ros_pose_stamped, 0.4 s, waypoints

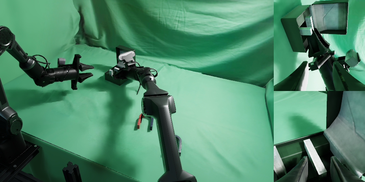R 551 160 48, 50 77 -38, 84 -54 0, 27. L 395 238 114, 88 -41 -25, 21 -14 97, 30. Camera -304 -330 655, 72 35 -60, 44 -90 1
right_pose: {position: {x: 0.5515, y: 0.1601, z: 0.0479}, orientation: {x: -0.731, y: -0.397, z: -0.488, w: 0.265}}
right_gripper: {position: 0.0275}
left_pose: {position: {x: 0.3947, y: 0.2379, z: 0.1144}, orientation: {x: 0.675, y: 0.413, z: 0.339, w: 0.508}}
left_gripper: {position: 0.0301}

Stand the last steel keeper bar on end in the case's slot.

right_pose: {position: {x: 0.5511, y: 0.1620, z: 0.0496}, orientation: {x: -0.730, y: -0.398, z: -0.489, w: 0.265}}
right_gripper: {position: 0.0284}
left_pose: {position: {x: 0.3904, y: 0.2343, z: 0.1185}, orientation: {x: 0.670, y: 0.417, z: 0.329, w: 0.519}}
left_gripper: {position: 0.0305}
